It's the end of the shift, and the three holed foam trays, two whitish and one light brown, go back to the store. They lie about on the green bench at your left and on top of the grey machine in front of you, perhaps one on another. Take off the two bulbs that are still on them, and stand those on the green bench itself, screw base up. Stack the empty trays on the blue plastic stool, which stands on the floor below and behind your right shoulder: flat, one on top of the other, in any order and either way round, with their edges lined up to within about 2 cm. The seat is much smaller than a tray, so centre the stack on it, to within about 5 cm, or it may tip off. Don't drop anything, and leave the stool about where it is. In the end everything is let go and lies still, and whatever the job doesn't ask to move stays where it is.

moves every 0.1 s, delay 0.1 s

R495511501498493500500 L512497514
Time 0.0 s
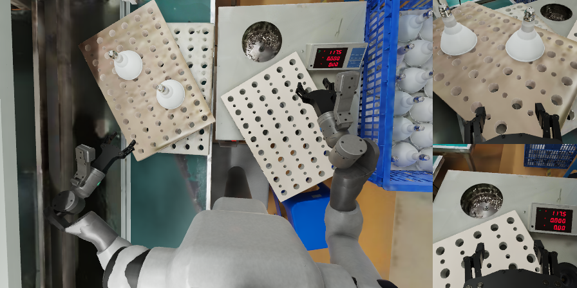C597 R562664291491557581599499512073e586654166 L398666246534556576591500459072e420640132

R490521502497486499500 L523494529500501500500
R488532500494480496500 L534491549500506499491e468504527
R485536499491475495500 L536492561500509498491e455504543
R488535497489474493495e551462535 L544490560500508499491
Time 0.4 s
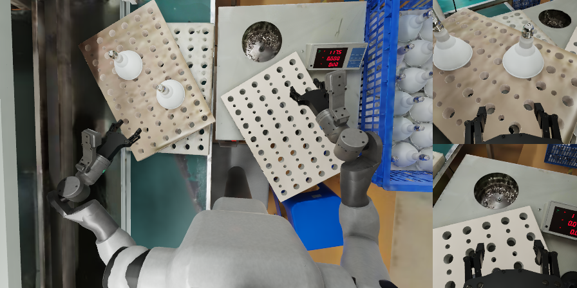C597 R557673291474562574594499535073e597648169 L407665260537556574590498456067e415642139

R491530497489474491494e543461541 L549486555500505499495
R494526495490474489494 L549480535501499501500
R496522495490475487500 L544477517502494504500
R497519494491476486500 L529485505502497502500
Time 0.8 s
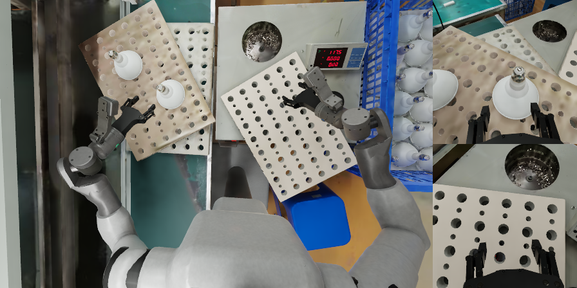C597 R552685288458577549574497567066e613634184 L424660277537557573590499456060e407647155

R497515494492476485500 L513493501
R499514493493476485500
R500512493494476485500
R502512492495476484495
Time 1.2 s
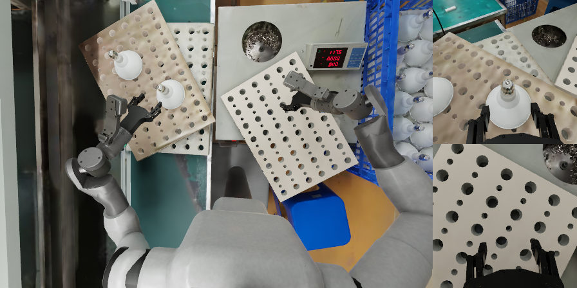C597 R551693284463590524545495589066e615625200 L429657278536557574590500457060e410649157

R501511491496475484495
R502511490498474485495
R503512490499474486500 Le494496498
R506514489499474486500 Le494495498
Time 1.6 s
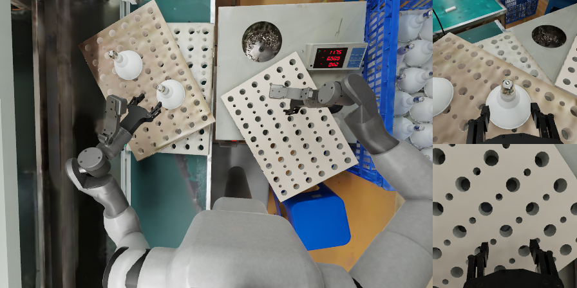C597 R552698280478597509509493599061e612619211 L429657278536556574590500457060e410649157

R507514489499473487500e494483519
R508515490500473489500e495483517
R511516492501472490500
R509515493501477492500
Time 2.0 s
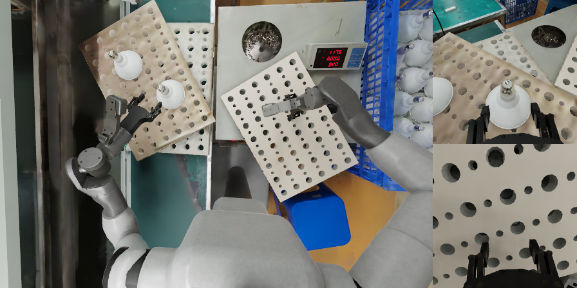C597 R555704276492600503469495595060e610614217 L429657278536556574590500457060e409648156

R507512493500483494500
R504506497499491497500e498493506
R502502499e499493505 Le496497499
R501499502 Le496497499
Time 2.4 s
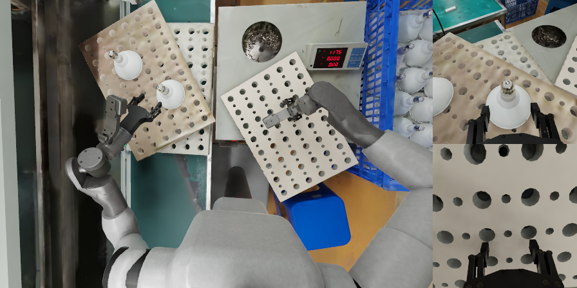C597 R557708274498600501451498587060e609612219 L429657278536556574590500457060e408648156

hold
hold
hold
R498510498 L504506509
R497520497 L507513518
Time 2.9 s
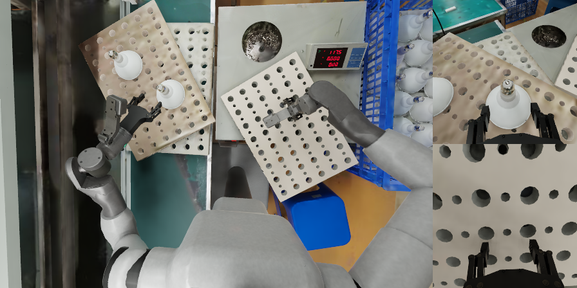C597 R557708274498600502451498587060e608612220 L430657278536556574590500457060e408647156

R498524495 L511517524500500500488
R500522497 L512518526500500500488
R500520499e493503505 L511515523500500499492
R501520499e493502506 L509512519
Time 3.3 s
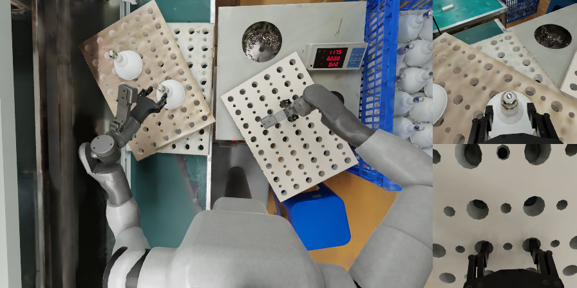C597 R556716273498600502451498587060e606615221 L433664287536557574590500457050e409650163

R502511500500499499460 L505506511500500500460
R501504499500500500460 L502501504500500500460
R500501500500500500460 L500499501500500500464
R500500500500500500460 L500500500500500500474
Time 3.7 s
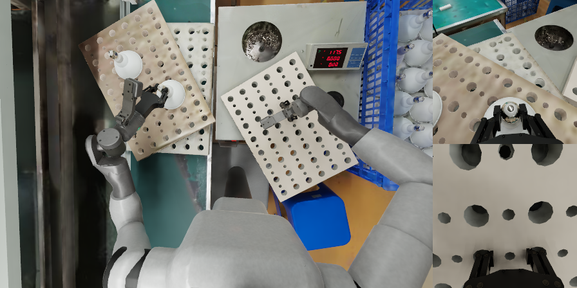C597 R556720273499600501450498587042e605615222 L435666291536557574590500457027e409651166

R500500500500500500460 L499500500500500500474
R500501500500500500460 L499500501500500500474
R498492498 L500493501
R495483496 L499486500
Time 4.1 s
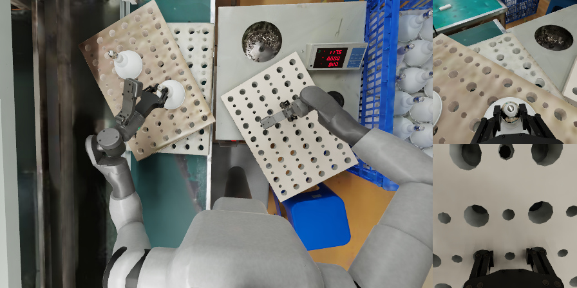C597 R556720273499600501450498587042e605615222 L435666291536557574590500457027e409651167

R493478495 L500480501
R491478496 L499479502
R494486498 L500486502e493496503
R498493500 L499493501e494496500
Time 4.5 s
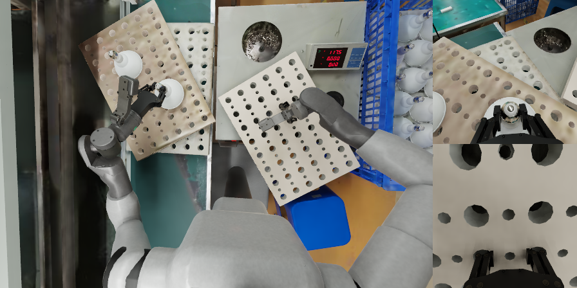C597 R554713271499600501450498587042e607612221 L435661291536557574590499457027e408650169

R501498501 L499498500
R500498501
R500498501
R500498501
R500498501
R500498501
R500498501
hold
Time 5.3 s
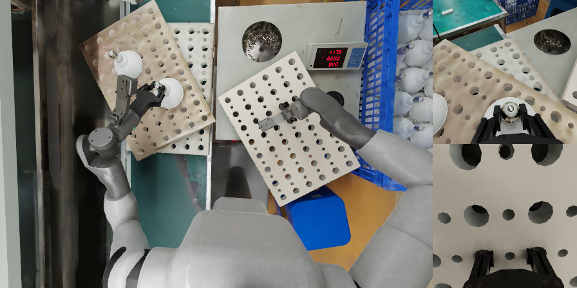C597 R553712271499600501450498587042e607612221 L435659291536557574590500456027e406649168

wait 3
R502497486500502500490 L494497486500504500490
R504495471500505500490 L487493472500509500490
R510495452501505501490 L481497452500513501490
R516495440502505502490 L481502438500515501490
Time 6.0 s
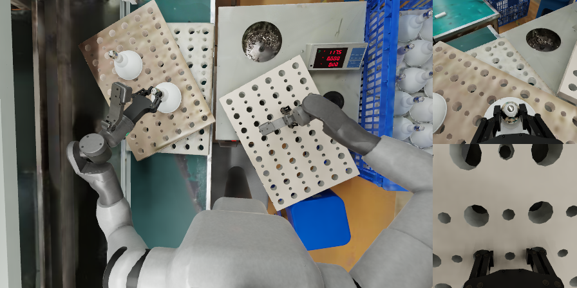C597 R555710264499600503455497589042e612610216 L433657283544556571585500448027e403645161

R525498435502504503490 L483507430498516501490
R530500436502503503490 L484507429498516501490
R536504439502504502490 L486495432499518501490
R539506440501505502490 L488483435499519501490e495459466
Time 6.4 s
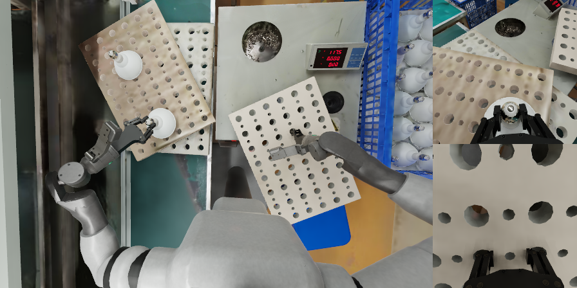C597 R565709241495600508460491591042e625604197 L428656256560556557569500428027e401632141

R540508440501505501490 L502492439499517501490e502461464
R541510440501504501490 L516509438498514502490
R536511437500503501490 L527522440498511500490
R534512435500503500490 L529529444499508500490e532469462
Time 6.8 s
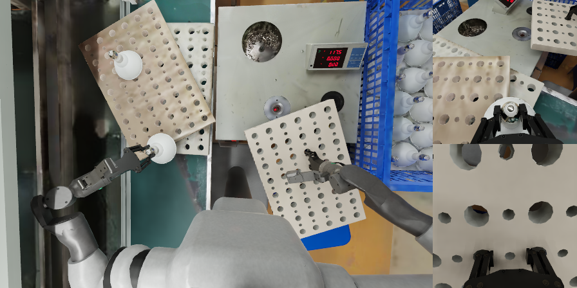C597 R580712219493599512466486593042e631592176 L431655231571556542550501413027e405620127

R527512432501501500490 L531535445498507499490e530464466
R524513429501500500490 L531537445497506499490
R519515426500499500490 L527535454498505499490
R519516426500498499490 L524531463499503499490e514474487
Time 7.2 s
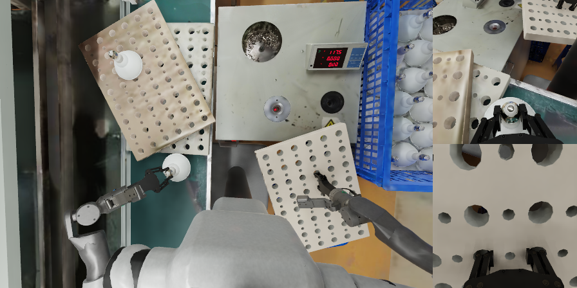C597 R590716196493598517467481593042e631582166 L442668211575557534540501408027e416609114

R521519428498496497490 L518526472499502499490e503476493
R523522429495494496490 L514523474497502499490
R523529436494491497490 L509519484
R526534439493490497490 L507516489499501499490
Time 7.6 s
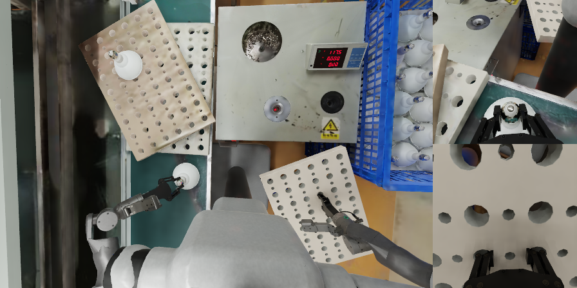C597 R599724171495599516461484591042e631585168 L449678200576557531537501407027e420603111

R527539444493489496490 L504513493e495498502
R525542446492488497490 L502511497e493498502
R522545449493488498490e491550505 L501507496
R522547451494488498490e487552498 L501503497
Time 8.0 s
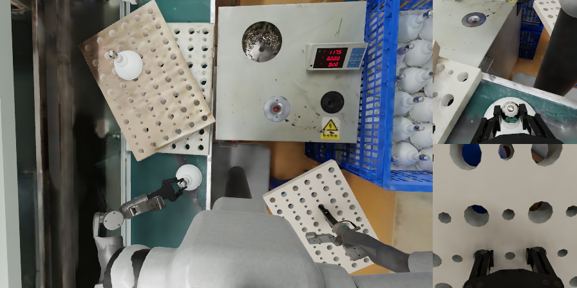C597 R609740151498600507447493585042e630601174 L450683199577557530537500407027e419603112

R517544456495490499490 L501502498
R513541464496492500490 L501502498
R508535478498495500490 L501502498
R504529485498497500490 L501502498
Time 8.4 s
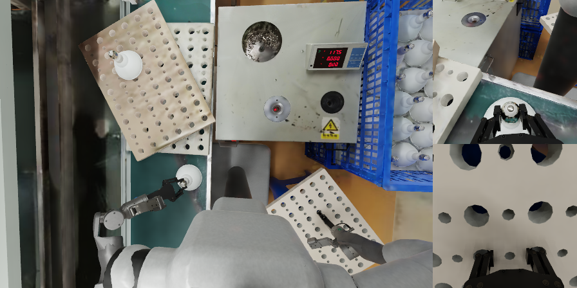C597 R615758138499600502437498578042e624619173 L450683198577557530536500407027e419603112

R501523491 L501502498
R500519494 L501502498
R500514495 L501502498e497496501
R500511495 L501502498e497496501
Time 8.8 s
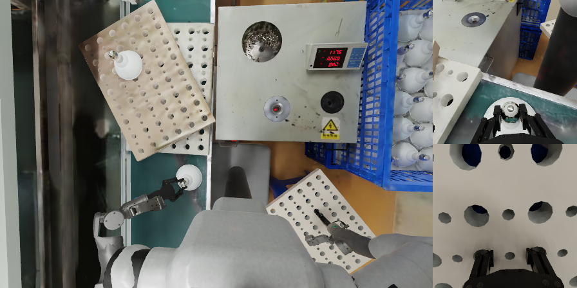C597 R616767136499600501436499577042e619628172 L450683199577556530537501407027e419603112

R500506496 L501502497
R500501496 L500502497
R500499496 L500502497
R500499495 L501502497
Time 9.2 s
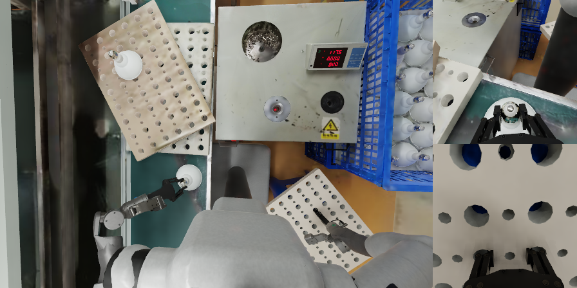C597 R616769136499600501436499577042e617630171 L450683199577556531537501407027e418603112

R500499495 L501502497
R500499496 L501502497
R500499496 L500502497
R500499496 L500502497
R500499496 L501502497
R500499496 L501502497
R500499496 L501502497
R500499497 L500502497
R500500497 L500502497
R500500498 L501502497
L501502497
L500502497
L500502497
R500500499500499500519 L501502497499500500534
R500500499500499500519 L501502497499500500534
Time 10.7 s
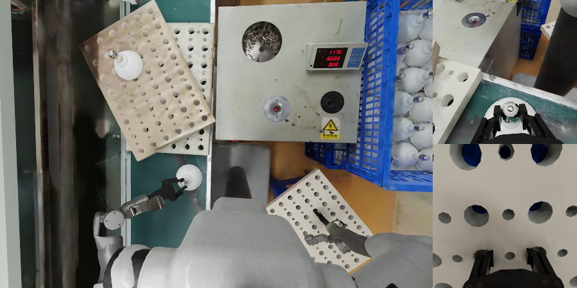C597 R616769135499600501436499577042e617630171 L450683199577556531537501407028e418602112

R500500499500500500517 L500501497499500500529
L500501498500500500511
hold
R499500502
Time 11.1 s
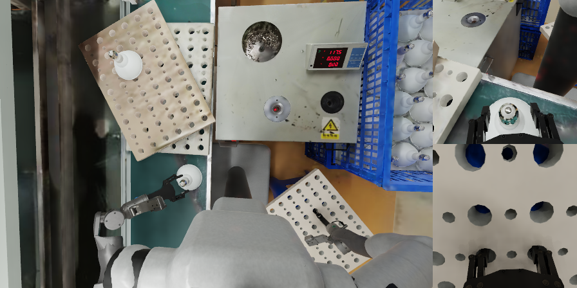C597 R616769134499600500436499577059e617630171 L450683198577556530536501407060e418602112

R499500502 L500501498
R499500502 L500501498
R500490502 L491494497
R500479503 L483486496499498500500
R501468503 L469486503500494501500
R500463505 L461488509500491501500
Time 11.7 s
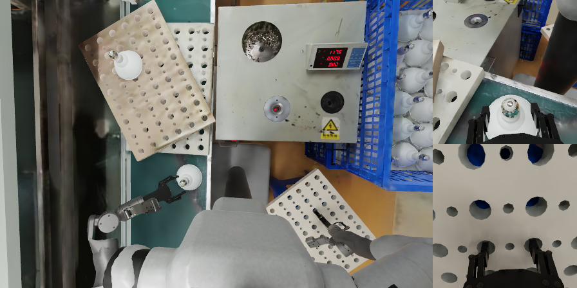C597 R616763135499600501436499577059e620625172 L446679198576556532539500408060e418600112

R500461507 L447495520501486501500
R500461508 L438500528501482501500
R501477506 L436504535502479502500e494523507
R500492503 L437505537502479502500e493526509
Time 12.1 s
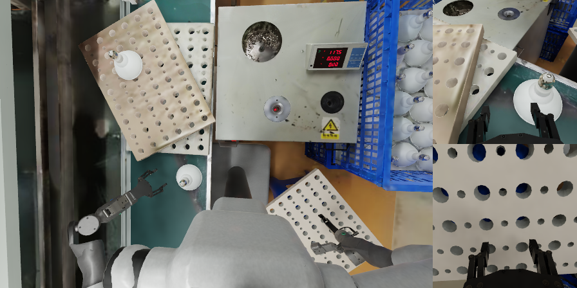C597 R616749137499600500436499577059e627612173 L425677208567556549558502418060e416602113

L440504541503479501500
L441504544503479501500
L446503548502479501500
L450501551502480501500
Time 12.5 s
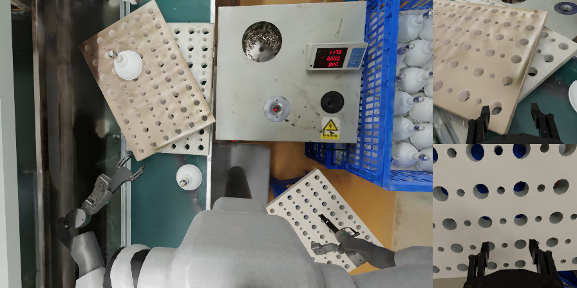C597 R615748137499600501436499577059e628610173 L401680225548555568580505440060e412612118

L459497558502481500500
L466494562501481499500
L482488567501485499500
L494484569501487499500
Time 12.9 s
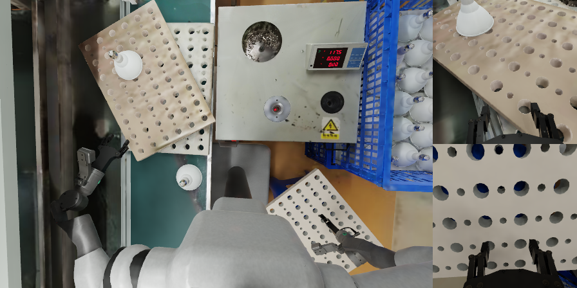C597 R616748137499600501436499577059e628610174 L384679248526555580594505466060e405621127

L508479570501490499500e484530541
L515477570500492499500e485530547
L519473570501493498500
L520470569501494498500
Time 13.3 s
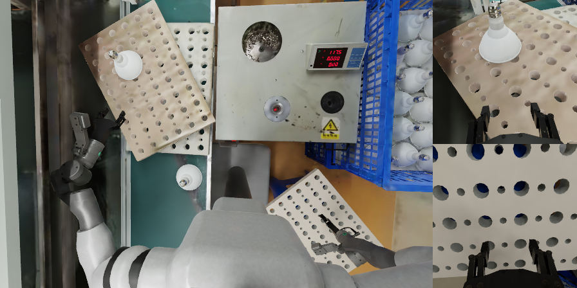C597 R616748137499600501436499577059e628610174 L385672275513556582598504482060e398632144

L517469567500493498500
L512467567500492498500
L505471555500492499500
L499476544500492499500
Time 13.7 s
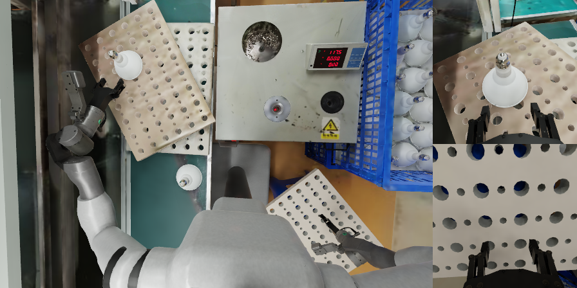C597 R616748137499600501436499577059e628610174 L390662300505557582600501494060e394639168

L498487524500496499500
L502494509
hold
hold
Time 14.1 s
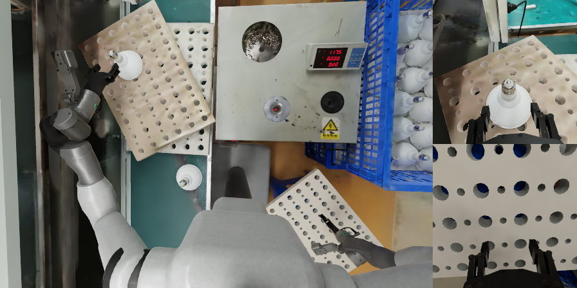C597 R616748137499600501436499577059e628610174 L390657308501557582600500499060e395641180

hold
L501506510500500500496
L500511520
L499516526500500500489
L499518528500500500491
L500516524500500500494
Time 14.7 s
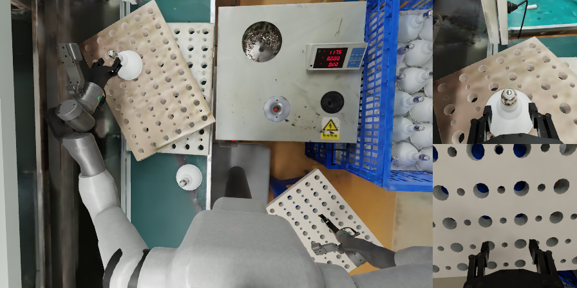C597 R616748137499600501436499577059e628610174 L390662316501557582600500499052e396641185

L500513520
L501507511500500500460e499497508
L501503503500500500460e497497502
L499500500500500500464
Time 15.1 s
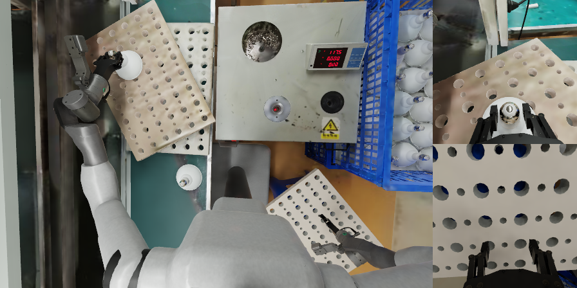C597 R616748137499600501436499577059e628610174 L390666322501557582600500499032e396640190

L499501500500500500474
L499500500500500500474
L499500500500500500474
L499493500
L499486500
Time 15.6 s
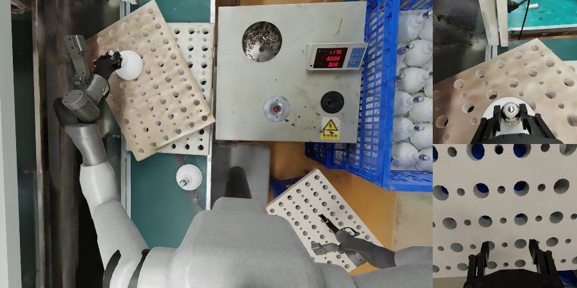C597 R616748137499600501436499577059e628610174 L390666322501557582600500499027e395639190

L499480501
L499479501
L499486501
L499493501
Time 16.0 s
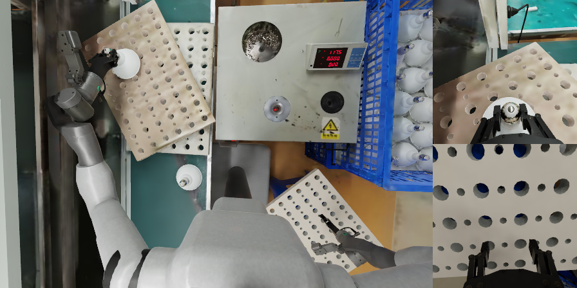C597 R616748137499600501436499577059e628610174 L390660322501557582600499499027e395639191

L499498501
hold
hold
hold
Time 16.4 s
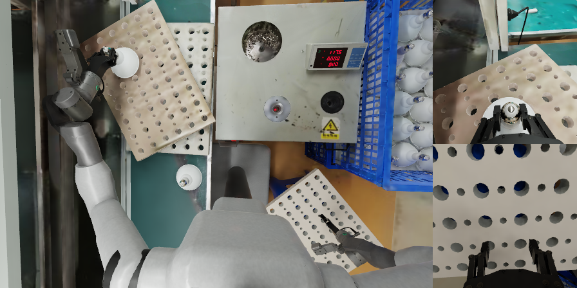C597 R616748137499600501436499577059e628610174 L390659322501557582600500499027e394638190

hold
L499495485500501501490
L498492471500502501490
L497493451500504500490
L497495437500506500490
L496500430499506501490
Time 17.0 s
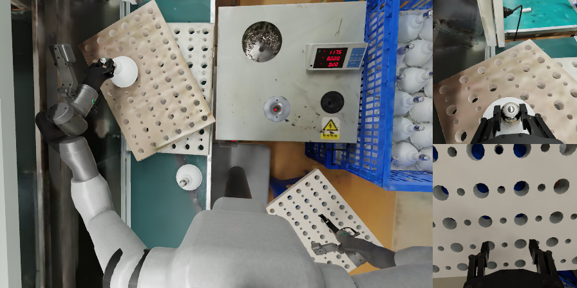C597 R616748137499600501436499577059e628610174 L390656309506556583600499494027e392637178

L497503429499506501490
L498507428499505501490
L497508428499505501490
L497506428499504501490e526479434
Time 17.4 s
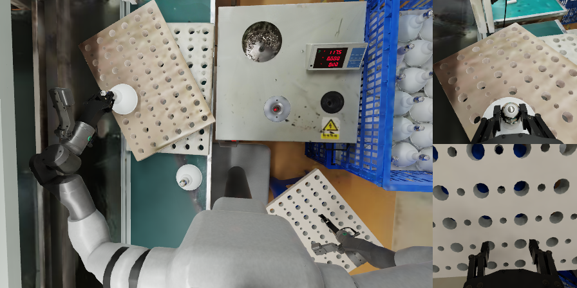C597 R616748137499600501436499577059e628610174 L390656282513556582599500484027e395632151

L495504428498503501490
L494502428
L493499429499501501490
L494497429
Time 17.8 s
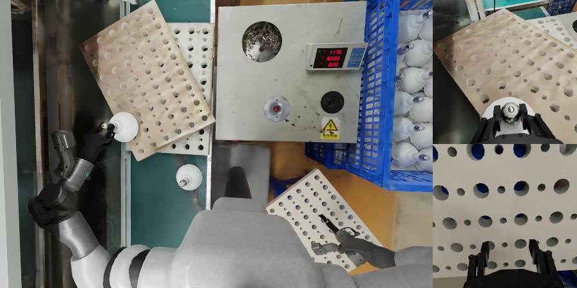C597 R616748137499600501436499577059e628610174 L389656254518556581598500479027e408624127

L494497429499500501490
L497498429498501500490
L499499429498501500490
L507507431499503501490e550482482
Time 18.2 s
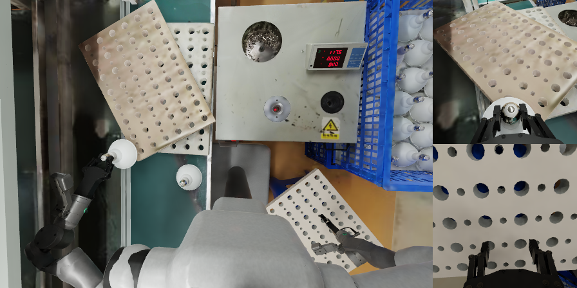C597 R616748137499600501436499577059e628610174 L389654227521556581597500475027e426614112

L514514434499506501490e546484488
L526527448499509500490
L534539459498512500490
L535540475499512498490e506488497
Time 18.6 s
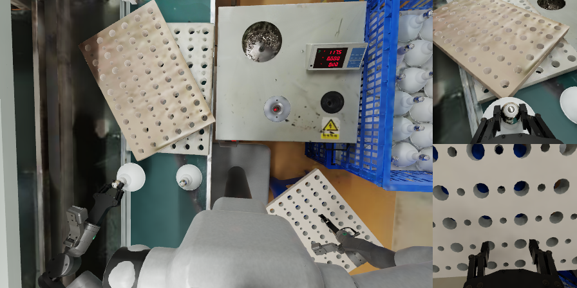C597 R616748137499600501436499577059e628610174 L396662203529557577593502464027e442608107

L529537485500510498490e495486497
L523532490499508499490
L518527494499505499490
L511520498500503500490e489493499
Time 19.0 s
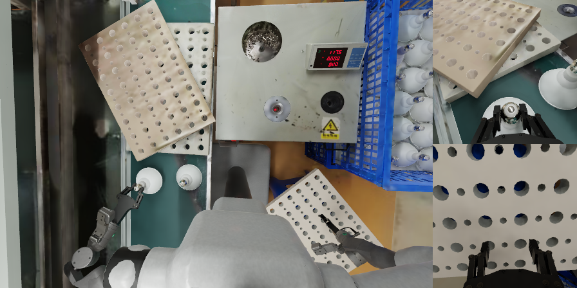C597 R616748137499600501436499577059e628610174 L407676197540557572587500452027e442606107

L507517499e485490499
L505515496499502499490
L504513497
L501506500
